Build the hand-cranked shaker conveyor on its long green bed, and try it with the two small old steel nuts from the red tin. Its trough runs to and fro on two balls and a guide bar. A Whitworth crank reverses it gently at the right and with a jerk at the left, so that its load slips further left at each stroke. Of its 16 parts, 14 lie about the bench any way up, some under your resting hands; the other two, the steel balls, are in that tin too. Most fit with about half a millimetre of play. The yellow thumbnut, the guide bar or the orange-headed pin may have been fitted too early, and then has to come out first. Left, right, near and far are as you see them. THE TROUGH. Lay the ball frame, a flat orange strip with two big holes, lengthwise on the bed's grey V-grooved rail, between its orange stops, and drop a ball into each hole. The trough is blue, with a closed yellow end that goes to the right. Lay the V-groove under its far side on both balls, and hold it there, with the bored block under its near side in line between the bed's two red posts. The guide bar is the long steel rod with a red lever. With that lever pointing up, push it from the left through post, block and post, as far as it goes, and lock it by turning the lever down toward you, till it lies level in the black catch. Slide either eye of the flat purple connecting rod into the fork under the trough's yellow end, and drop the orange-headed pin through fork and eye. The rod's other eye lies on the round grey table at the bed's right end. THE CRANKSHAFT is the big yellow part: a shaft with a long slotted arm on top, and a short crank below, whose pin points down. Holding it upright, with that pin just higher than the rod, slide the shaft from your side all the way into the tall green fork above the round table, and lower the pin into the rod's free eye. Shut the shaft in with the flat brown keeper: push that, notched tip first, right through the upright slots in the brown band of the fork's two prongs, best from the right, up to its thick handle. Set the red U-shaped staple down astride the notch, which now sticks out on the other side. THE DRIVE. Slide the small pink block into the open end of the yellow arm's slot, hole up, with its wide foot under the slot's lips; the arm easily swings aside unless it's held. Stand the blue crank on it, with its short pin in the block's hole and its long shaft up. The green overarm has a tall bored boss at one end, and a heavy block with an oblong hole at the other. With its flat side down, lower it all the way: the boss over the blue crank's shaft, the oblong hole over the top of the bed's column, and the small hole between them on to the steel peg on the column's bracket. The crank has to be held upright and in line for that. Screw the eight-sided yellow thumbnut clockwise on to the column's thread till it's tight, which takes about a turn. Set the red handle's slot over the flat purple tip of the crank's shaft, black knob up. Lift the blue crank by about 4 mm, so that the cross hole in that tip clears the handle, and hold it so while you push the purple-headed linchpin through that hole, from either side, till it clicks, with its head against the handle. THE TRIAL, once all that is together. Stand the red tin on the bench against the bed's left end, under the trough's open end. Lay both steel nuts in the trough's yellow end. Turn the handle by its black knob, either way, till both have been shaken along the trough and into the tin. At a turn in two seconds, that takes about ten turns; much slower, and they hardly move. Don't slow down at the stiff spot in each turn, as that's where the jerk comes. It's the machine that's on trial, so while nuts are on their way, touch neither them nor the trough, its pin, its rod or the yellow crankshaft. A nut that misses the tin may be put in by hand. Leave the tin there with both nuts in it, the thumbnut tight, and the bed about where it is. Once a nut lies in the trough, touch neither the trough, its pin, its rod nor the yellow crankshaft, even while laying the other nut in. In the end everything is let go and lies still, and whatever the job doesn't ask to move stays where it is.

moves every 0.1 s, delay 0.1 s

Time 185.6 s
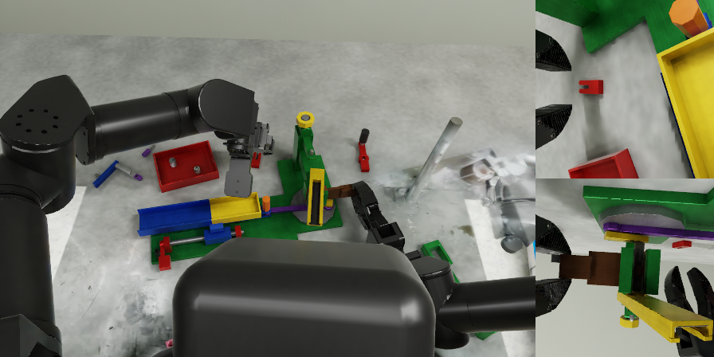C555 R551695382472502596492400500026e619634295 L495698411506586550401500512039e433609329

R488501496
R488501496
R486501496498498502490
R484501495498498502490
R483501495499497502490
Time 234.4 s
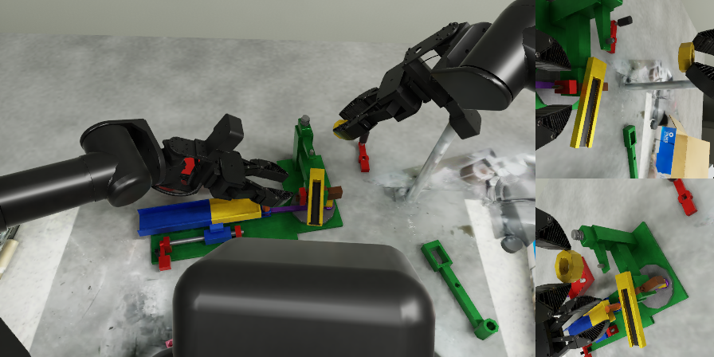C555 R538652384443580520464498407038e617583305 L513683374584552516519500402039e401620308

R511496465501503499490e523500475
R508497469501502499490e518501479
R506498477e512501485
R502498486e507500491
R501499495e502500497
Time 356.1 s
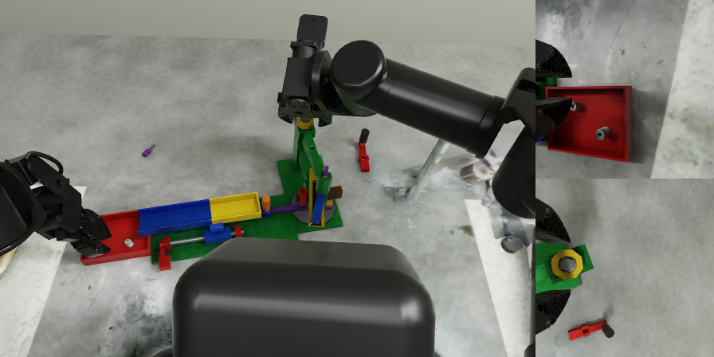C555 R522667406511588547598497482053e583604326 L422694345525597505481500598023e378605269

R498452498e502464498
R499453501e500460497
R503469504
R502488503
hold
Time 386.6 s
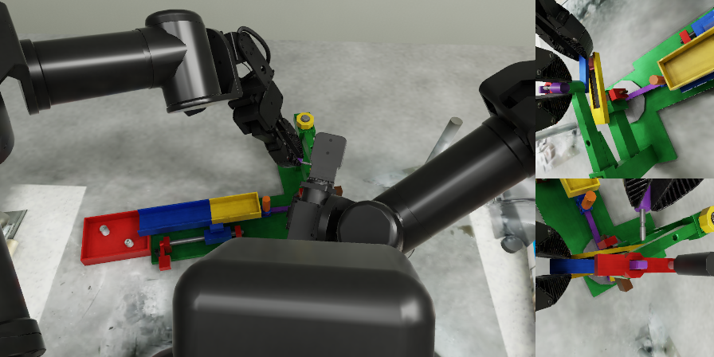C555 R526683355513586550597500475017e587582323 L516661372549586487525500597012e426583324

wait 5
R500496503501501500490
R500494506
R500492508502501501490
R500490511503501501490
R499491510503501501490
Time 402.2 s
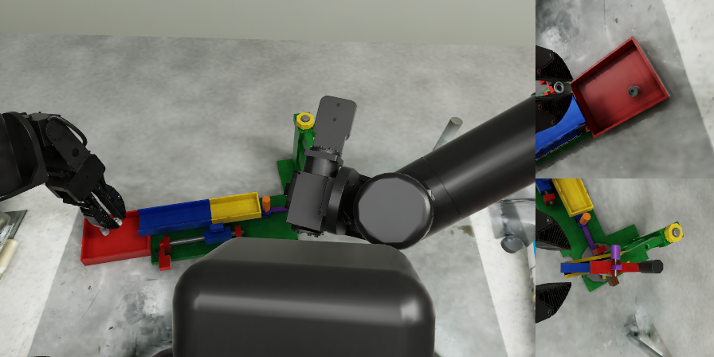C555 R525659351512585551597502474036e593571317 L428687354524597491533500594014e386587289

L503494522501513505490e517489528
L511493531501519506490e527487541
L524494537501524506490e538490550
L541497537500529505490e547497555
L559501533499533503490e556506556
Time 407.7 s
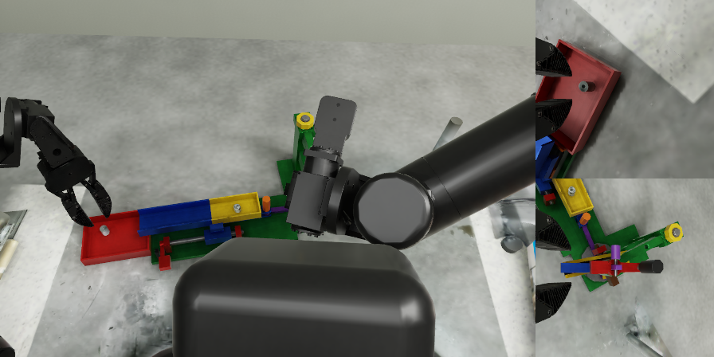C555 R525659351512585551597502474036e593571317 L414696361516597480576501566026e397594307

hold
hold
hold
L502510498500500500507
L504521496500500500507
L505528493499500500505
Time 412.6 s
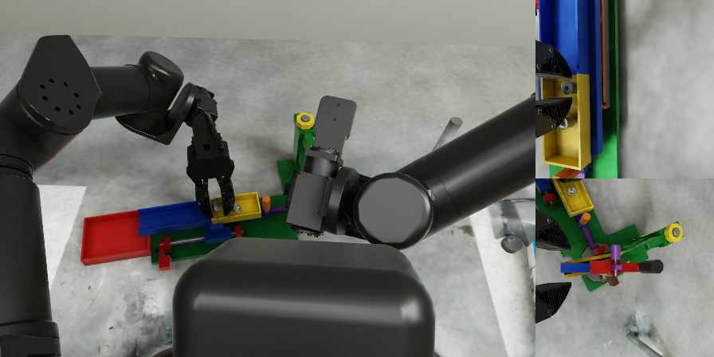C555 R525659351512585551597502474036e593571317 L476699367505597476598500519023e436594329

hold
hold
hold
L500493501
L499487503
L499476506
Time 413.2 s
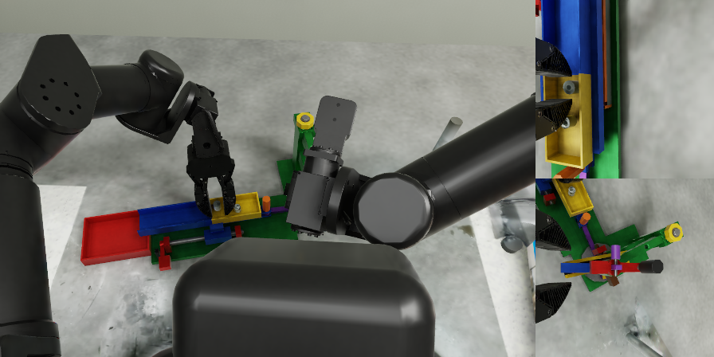C555 R525659351512585551597502474036e593571317 L476697367504597475598500519026e436593329

L498470508
L499467507
L499468505
L499480502
L499493501
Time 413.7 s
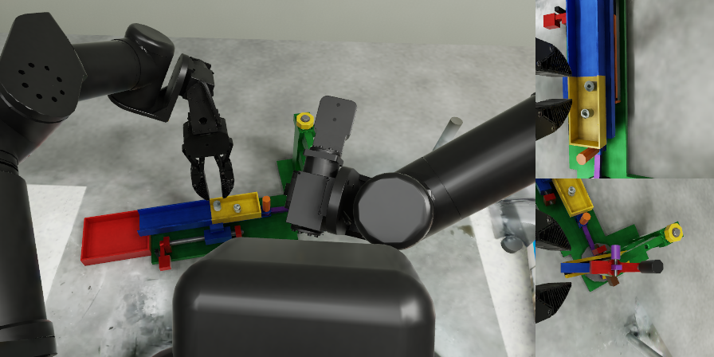C555 R525659351512585551597502474036e593571317 L476684370504597475598500519026e435587328

hold
hold
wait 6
R501500502e502500499
R505497507501499500500e508499496
R510494516503498500500e515498492
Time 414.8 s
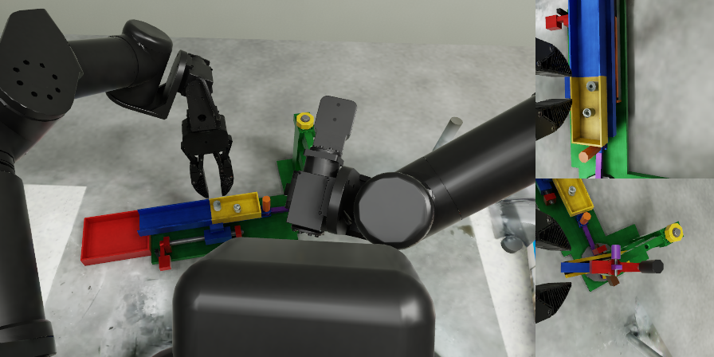C555 R525659351512585551597501475036e594571316 L476683370505597476598500519026e434586328

R515490524504498501500e522497488
R522488529504498501500e529497483
R528485533505498500500e533498479
R535484533505497500500e536500475
R541485531505497500500e539503470
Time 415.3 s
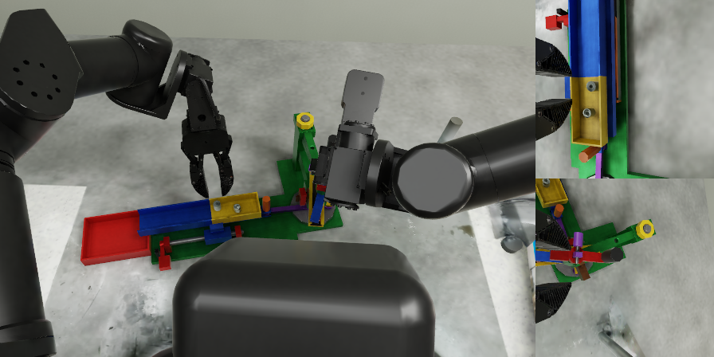C555 R535654363508581558598503481036e607571308 L476683370505597476598500519026e434586328

R547487529504497499500e539506467
R550491523503497499500e538510465
R554494518502498499500e537514462
R555499511500497499500e534518461
R554504505499497500500e531521461
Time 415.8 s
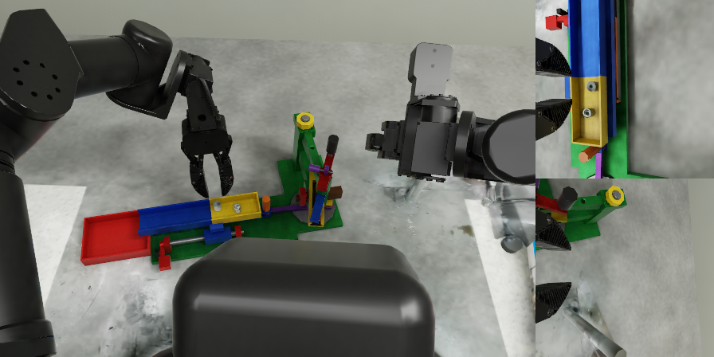C555 R558649373505578562599502489036e626575290 L476683370505597476598500519026e434586328

R552509498498498500500e527524462
R547514492497498500500e522525465
R540517489496497501500e518526469
R534519487495497501500e514526473
R528518486496498502500e510524477
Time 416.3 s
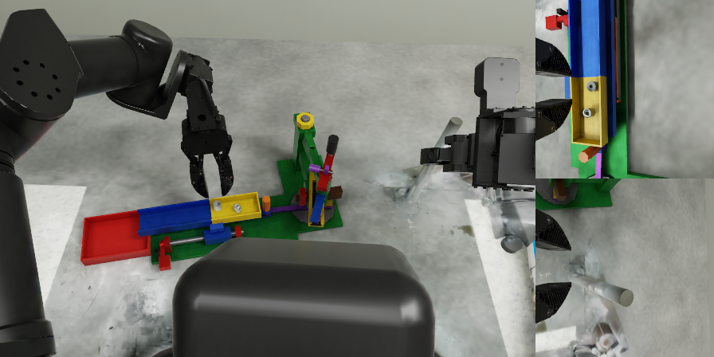C555 R583657369500582557600502497036e637588272 L476683370505597476598500519026e434586328

R521516487496499502500e507520481
R515513490497499501500e504515487
R509507495e502509493
R504503498e501503497
hold
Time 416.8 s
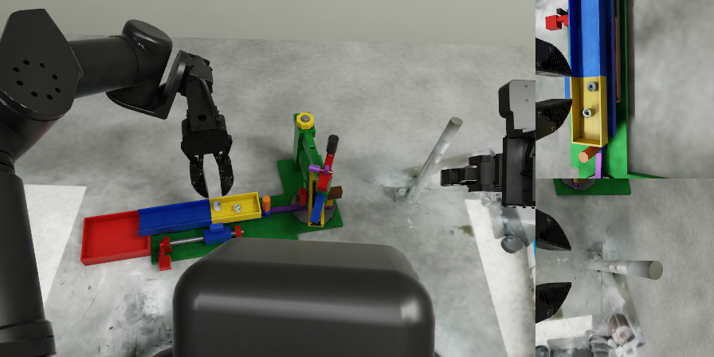C555 R589662364498584554600504499036e640595265 L476683370505597476598500519026e434586328

hold
hold
hold
L506500499500498498500e497501500
L521501495498493492500e490506498
L541499490495487484500e480513496
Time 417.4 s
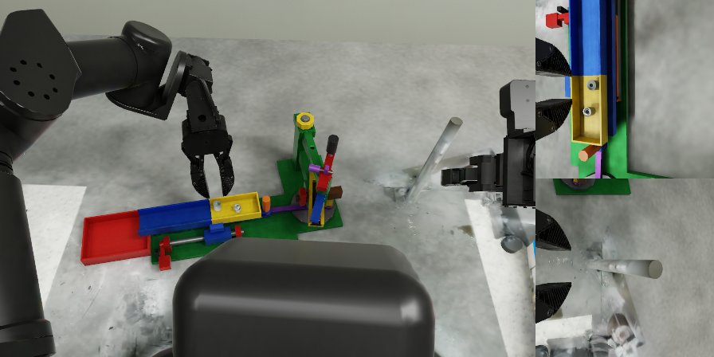C555 R589662364498584554600504499036e640595265 L479683369510596475597496523026e431588327

L554493486493482478500e470520493
L558481488491478474500e463523488
L553467493490475473500e460524483
L541457498490474475500e458523479
L527451502490475478500e460521475
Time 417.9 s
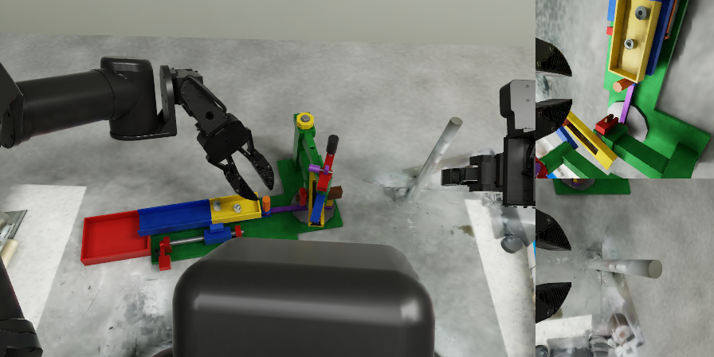C555 R589662364498584554600504499036e640595265 L502674365554581475575469559026e416596322

L513451504491478481500e464518474
L502457504493482485500e470515475
L497467502494486490500e477510479
L497480500496492495500e487506487
L499492499499497498500e495503495
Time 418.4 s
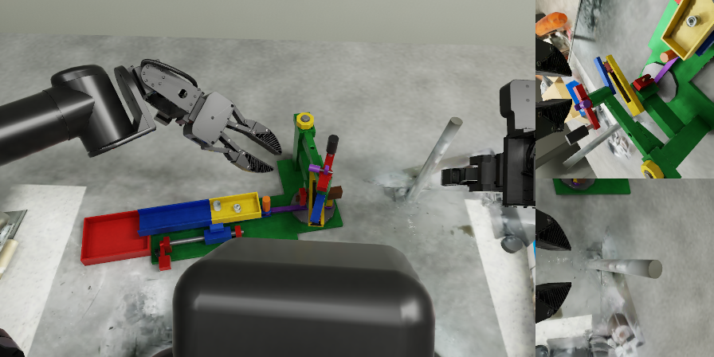C555 R589662364498584554600504499036e640595265 L505653367579560488540463584026e401603311

hold
hold
hold
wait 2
L503499501499499499500e501501501
L510496505498497498500e503504503
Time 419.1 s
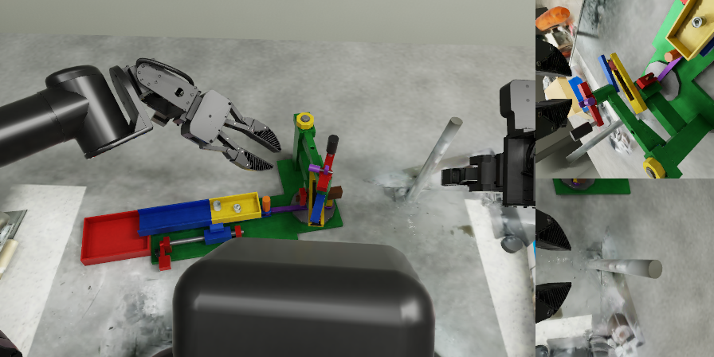C555 R589662364498584554600504499036e640595265 L506652367579560489539463584026e400604310

L518492510497493497500e506507505
L526488513495490495500e508510507
L530486514493488493500e509514508
L531487514492486493500e511517508
L529488513490485494500e512519508
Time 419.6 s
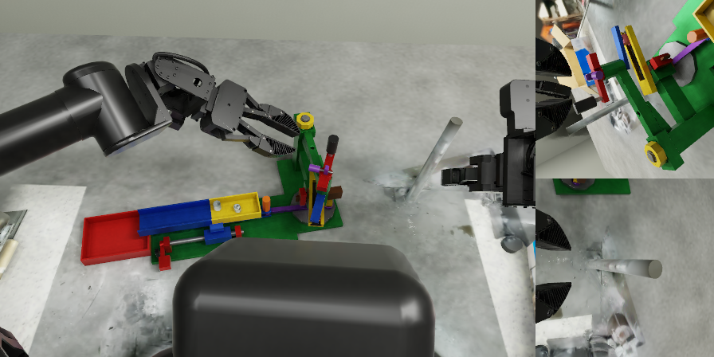C555 R589662364498584554600504499036e640595265 L516648374585553499521469593026e403608313

L526489510489485495500e512520507
L521491508489486495500e512521506
L515495504488487496500e511522504
L509499501488488497500e510522502
L505500498490490498500e509520501
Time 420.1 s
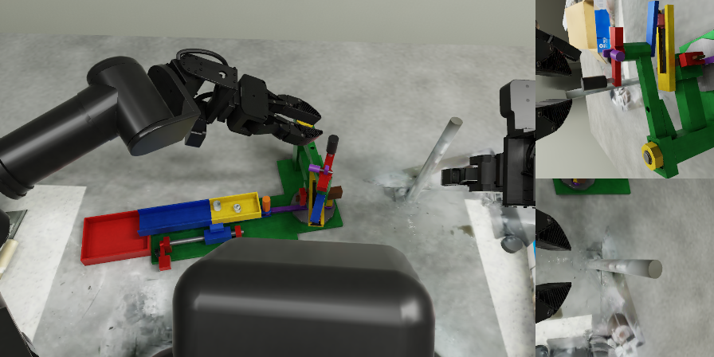C555 R589662364498584554600504499036e640595265 L525645379586549512493489599026e408618315

L502502497492492499500e507516500
L501501497493494500500e506512500
L501501497496497500500e504508500
L502499498e502504500
L502500499
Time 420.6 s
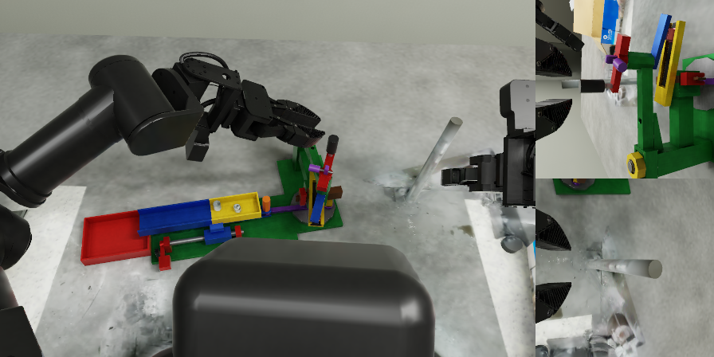C555 R589662364498584554600504499036e640595265 L525646378585550516481500598026e411624315

hold
hold
hold
hold
L506508502500500500519
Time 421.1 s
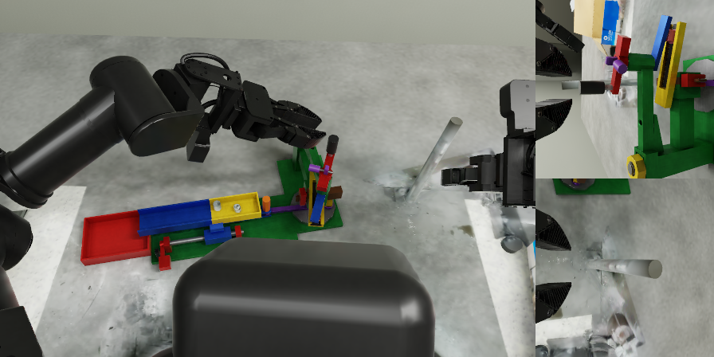C555 R589662364498584554600504499036e640595265 L526646378585550516482500598026e412625315

L511515503500500500519
L510515500499500500515
L509512501499500500506
L510509502
L510510501
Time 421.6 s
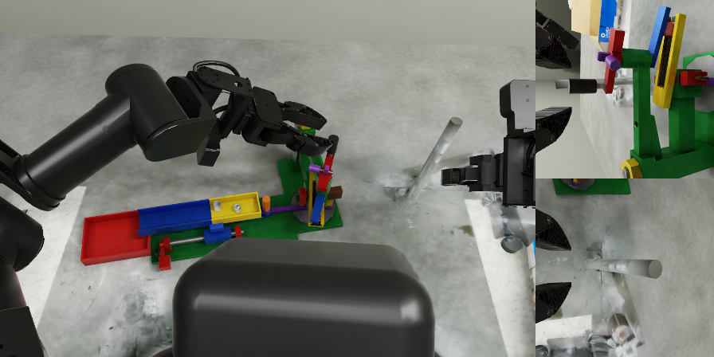C555 R589662364498584554600504499036e640595265 L530650379585550516481500598044e414627316

L508508501
L505506501
L505506500
L506506501
L507506500
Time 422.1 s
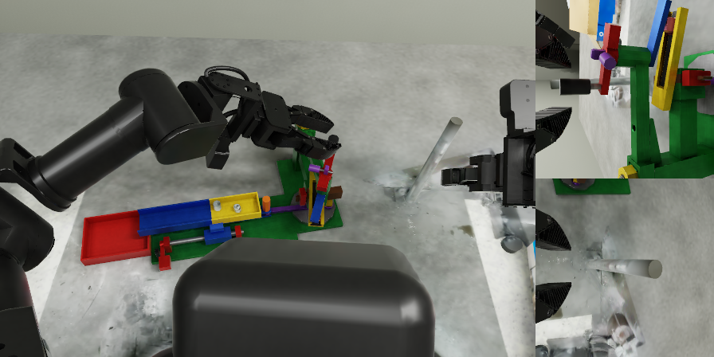C555 R589662364498584554600504499036e640595265 L534653380585550516481500598045e417628318

L506505501
L503504500500500500464
L501503500500500500464
L500502499500500500472
L500501499500500500489
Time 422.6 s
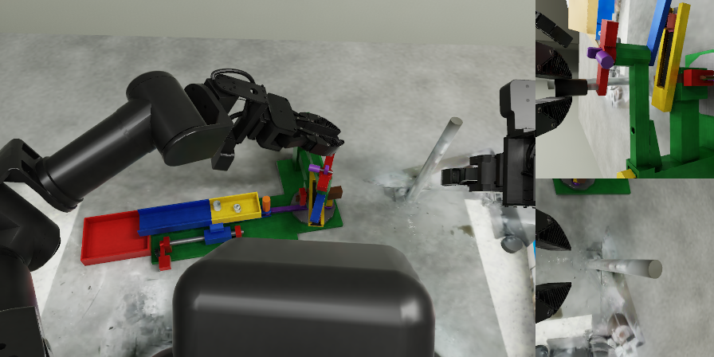C555 R589662364498584554600504499036e640595265 L535654380585550516481500598020e419629318

L500501499499500500489
L500501499499500500489
hold
hold
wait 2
L512501493
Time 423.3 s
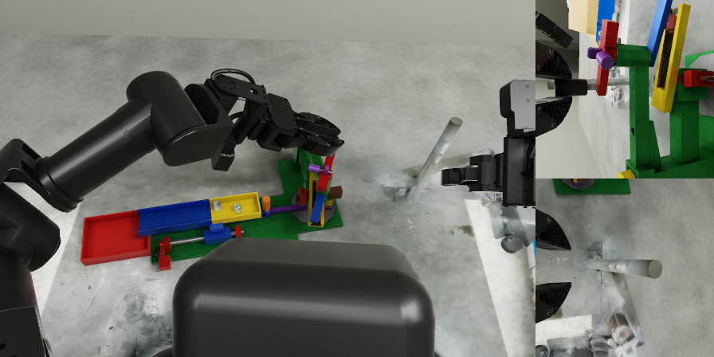C555 R589662364498584554600504499036e640595265 L535654380585550516481500598020e419629318

L524501487
L524501475
L516501469
L504501466
L495501465
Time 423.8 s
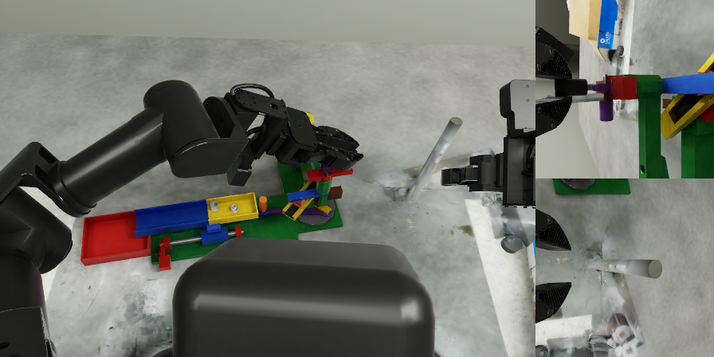C555 R589662364498584554600504499036e640595265 L543654370585550516481500598020e421632318

L484501471
L477501474
L471501485
L468501493
L468502505
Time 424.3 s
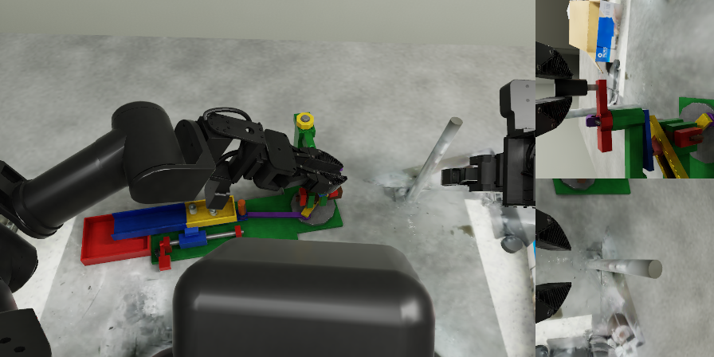C555 R589662364498584554600504499036e640595265 L533654360585550516481500598020e410633311

L468502515
L477501525
L483501533
L494501537
L505501535
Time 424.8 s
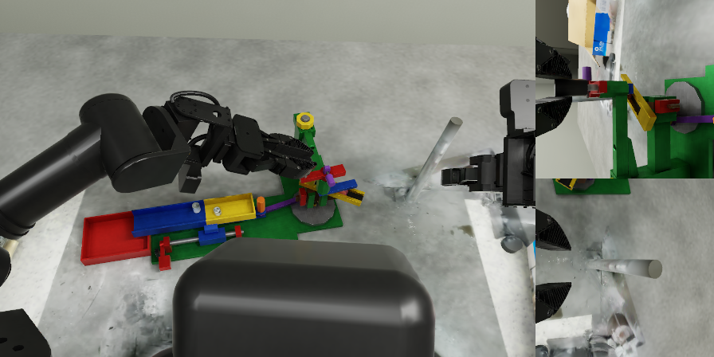C555 R589662364498584554600504499036e640595265 L522654369585550515482501598020e406630308

L517501529
L524501523
L530501512
L533501504
L531502492
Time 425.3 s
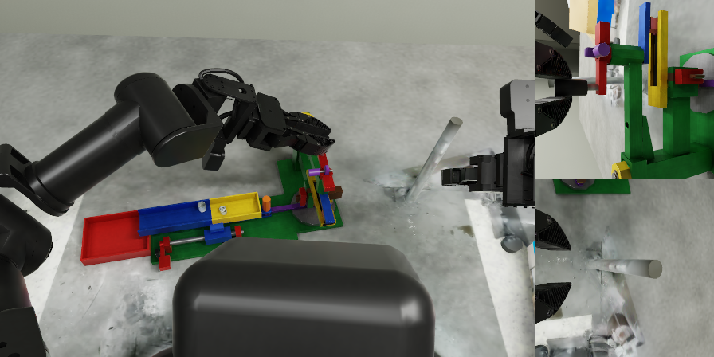C555 R589662364498584554600504498036e640595265 L533654380585550516481501598020e417630316

L528502484
L520502475
L515501468
L503501465
L494501465
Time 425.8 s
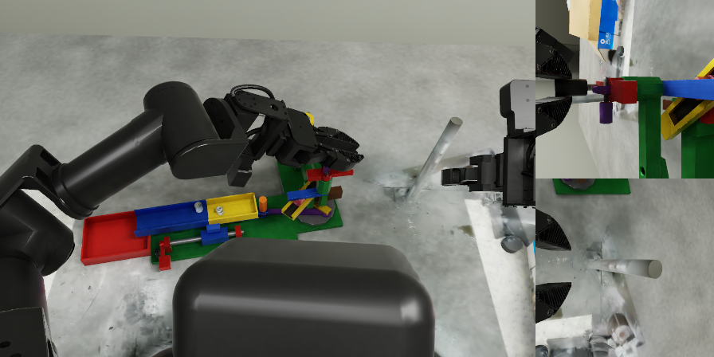C555 R589662364498584554600504498036e640595265 L543654370585550517481500598020e421633317

L482501471
L476501476
L470501487
L467501495
L467502507
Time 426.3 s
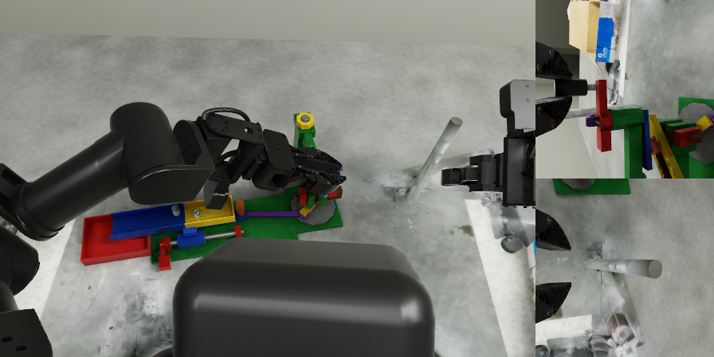C555 R589662364498584554600504499036e640595265 L533654359585550516481501598020e411634310

L470502517
L479501526
L484501534
L496501538
L507501535
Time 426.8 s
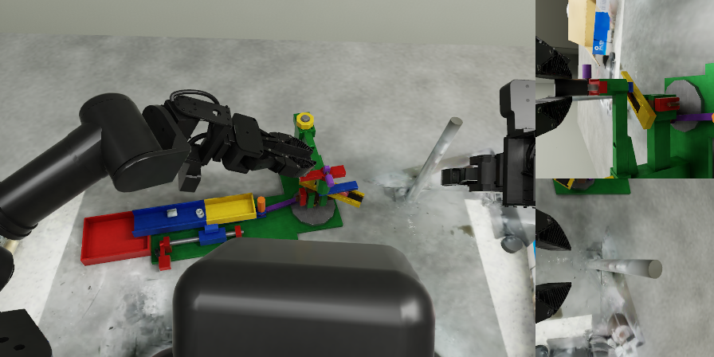C555 R589662364498584554600504499036e640595265 L522654370585550515482501598020e406630308

L518501527
L525501521
L531501510
L533501502
L531502490
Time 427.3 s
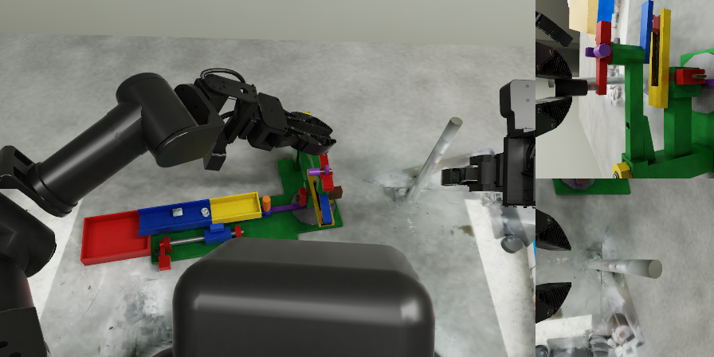C555 R589662364498584554600504498036e640595265 L533654380585550516481501598020e417631316

L528502483
L519502473
L513501467
L501501466
L491501467
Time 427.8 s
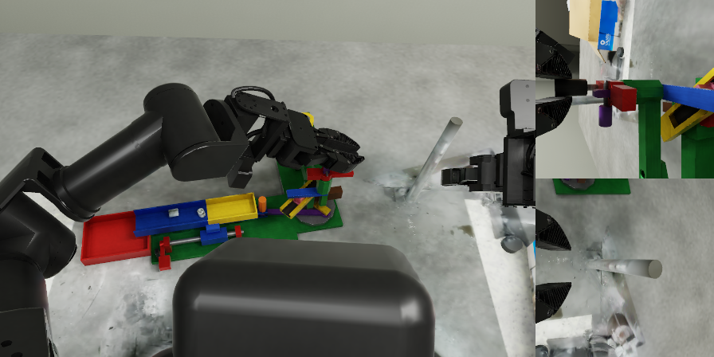C555 R589662364498584554600504498036e640595265 L543654369585550517481500598020e421634317

L481501472
L474501477
L469501488
L467501497
L468502509
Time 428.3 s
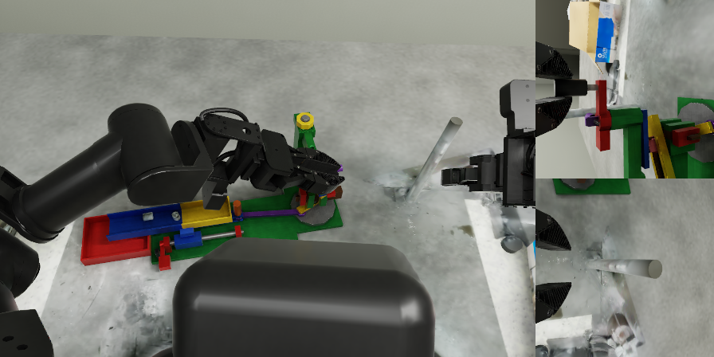C555 R589662364498584554600504498036e640595265 L532654359585550516481501598020e411634310

L471502519
L480501528
L486501535
L493501524
L503501518
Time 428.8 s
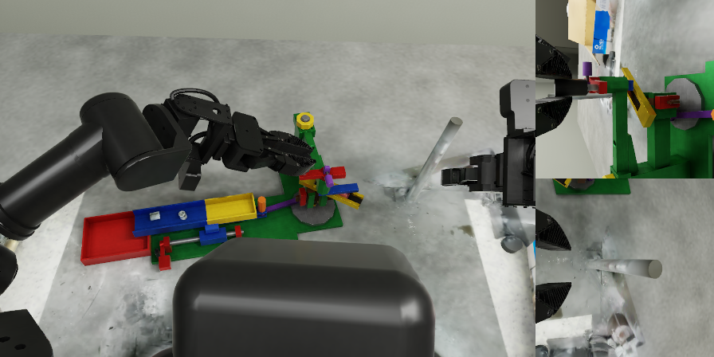C555 R589662364498584554600504498036e640595265 L522654370585550516482501598020e406631308

L507501519
L508501520
L505501511
L507501507
L509501506
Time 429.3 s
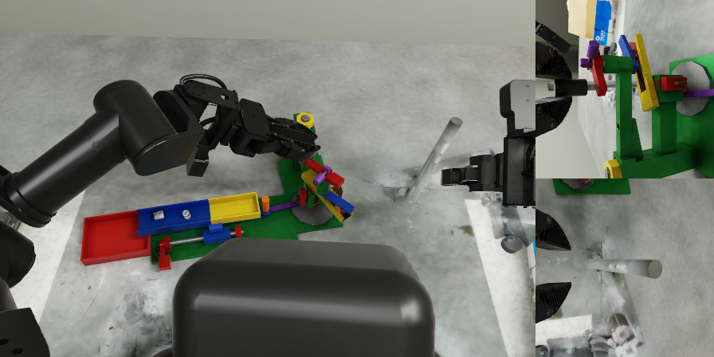C555 R589662364498584554600504498036e640595265 L525654377585550516481501598020e411631312

L510501505
L508501503
L508501502
L508501502
L508501502
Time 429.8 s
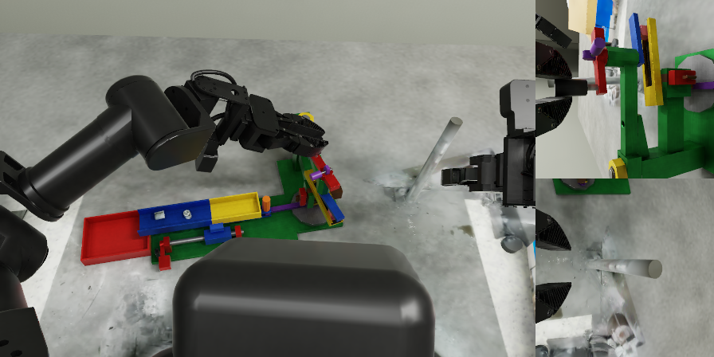C555 R589662364498584554600504498036e640595265 L528654380585550516481500598020e414631315

L507501501
L504502500
L501502500
hold
hold
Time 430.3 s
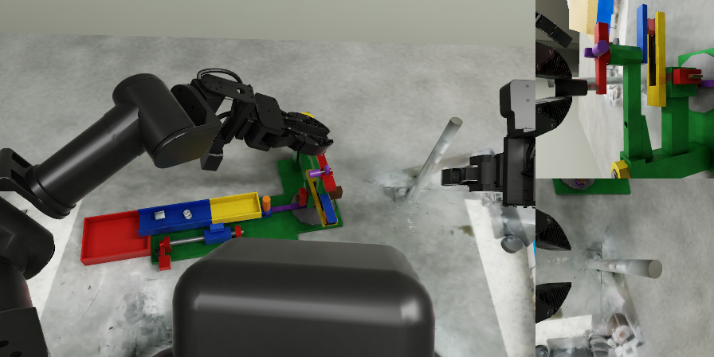C555 R589662364498584554600504498036e640595265 L530654380585550516481501598020e417631316

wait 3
L514501499
L527502499
L531502489
L526502481
L517501472
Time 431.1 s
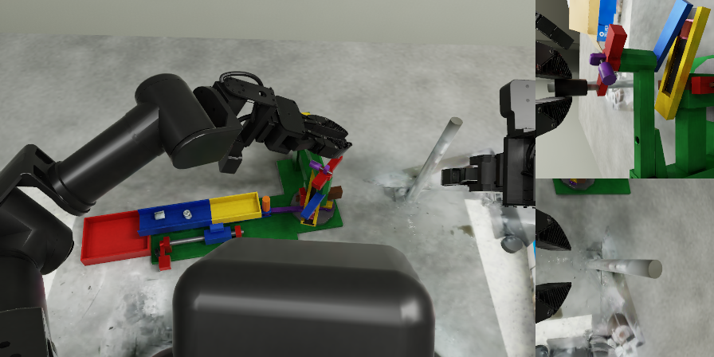C555 R589662364498584554600504498036e640595265 L541654377585550517480500598020e421633318

L511501466
L498501466
L489501467
L479501474
L473501479
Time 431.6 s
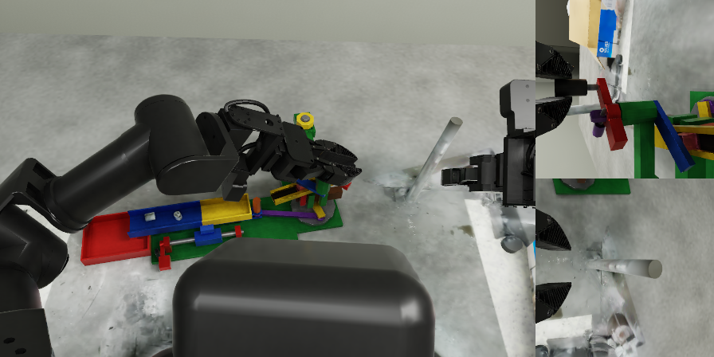C555 R589662364498584554600504498036e640595265 L540654363585550517481500598020e418636314

L469501489
L467501498
L468501510
L471501520
L480501529
